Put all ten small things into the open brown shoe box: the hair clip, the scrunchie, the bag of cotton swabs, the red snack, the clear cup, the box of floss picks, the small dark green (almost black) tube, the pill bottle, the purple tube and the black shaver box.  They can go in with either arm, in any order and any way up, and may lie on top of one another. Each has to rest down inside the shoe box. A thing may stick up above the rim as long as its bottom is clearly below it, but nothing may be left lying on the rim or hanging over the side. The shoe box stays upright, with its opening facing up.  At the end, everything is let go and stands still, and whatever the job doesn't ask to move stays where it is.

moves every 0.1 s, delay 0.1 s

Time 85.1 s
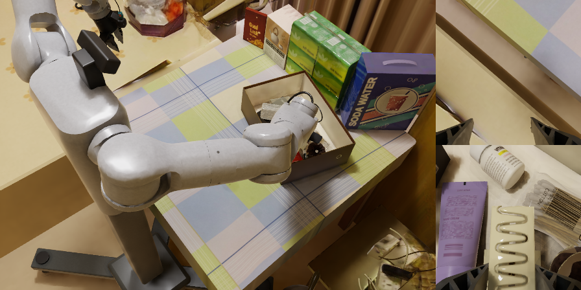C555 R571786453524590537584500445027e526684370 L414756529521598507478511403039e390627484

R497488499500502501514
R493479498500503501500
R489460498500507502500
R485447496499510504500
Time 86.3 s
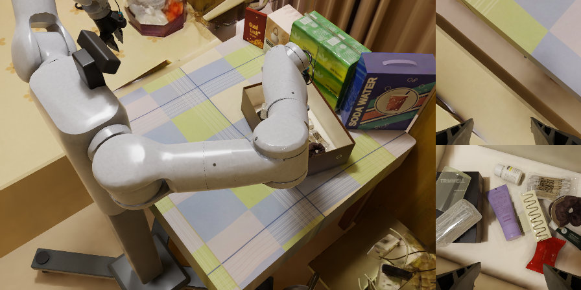C555 R555741449523594525560506421041e529664357 L414756529521598507478511403039e390627484

R501498500
R501498499
R501498499
hold
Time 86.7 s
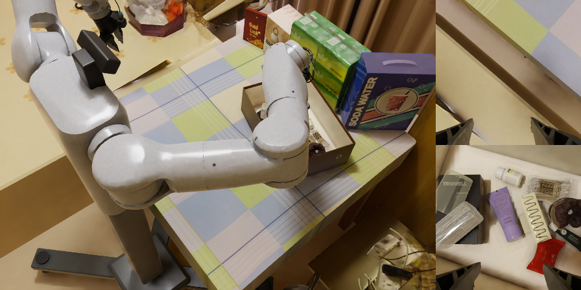C555 R556741449524594525560506420041e529663357 L414756529521598507478511403039e390627484

hold
hold
hold
hold
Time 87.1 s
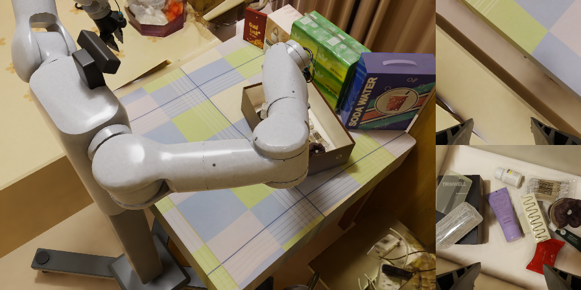C555 R556741449524594525560506420041e529663357 L414756529521598507478511403039e390627484

hold
hold
hold
hold
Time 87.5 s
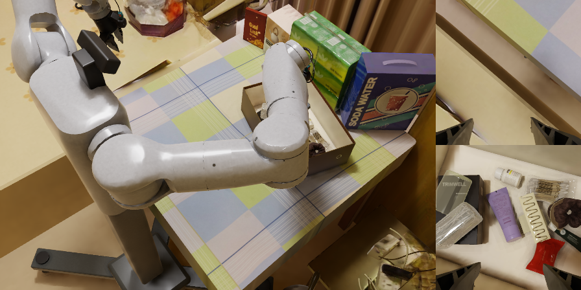C555 R556741449524594525560506420041e529663357 L414756529521598507478511403039e390627484

done
